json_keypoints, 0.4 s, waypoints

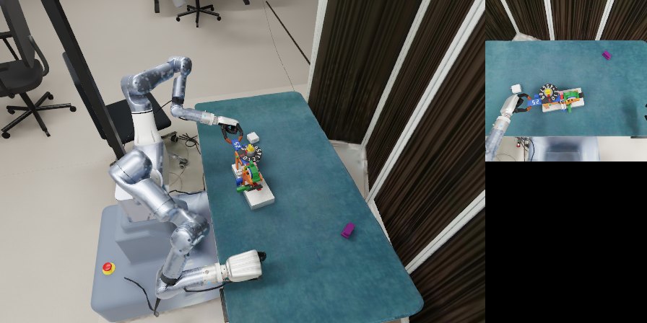R 339 -435 161, 38 54 -75, 89 1 46, 44, tips -23 93 113, -39 129 134, -34 77 77, -48 82 64, -65 80 58. L 374 178 147, 15 -81 -57, 98 18 0, 33, tips -5 98 117, 12 123 147, 13 82 72, 32 78 72, 49 80 66. Camera 225 -829 1142, 12 65 -75, 98 -19 -1
{"right": {"points": [293.5, -500.2, 250.6, 310.5, -435.5, 146.1, 367.2, -434.7, 175.2], "thumb": [-23.5, 93.3, 113.1], "index": [-39.4, 129.0, 134.1], "middle": [-34.3, 77.5, 77.2], "ring": [-47.5, 81.6, 64.4], "little": [-65.3, 80.3, 58.2]}, "left": {"points": [356.0, 275.3, 214.5, 400.4, 182.9, 146.8, 348.3, 173.2, 146.6], "thumb": [-4.8, 97.7, 117.4], "index": [12.0, 122.6, 146.9], "middle": [13.1, 81.6, 71.5], "ring": [32.4, 78.4, 72.2], "little": [49.3, 80.3, 65.6]}}

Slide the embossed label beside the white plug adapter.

{"right": {"points": [293.6, -500.1, 250.7, 308.1, -435.3, 144.8, 370.1, -434.6, 176.7], "thumb": [-23.4, 93.4, 112.9], "index": [-39.4, 128.9, 134.1], "middle": [-34.2, 77.5, 77.0]}, "left": {"points": [353.8, 286.7, 214.1, 395.3, 194.0, 146.0, 349.1, 185.3, 145.9], "thumb": [-4.7, 97.1, 118.2], "index": [12.0, 123.0, 146.9]}}
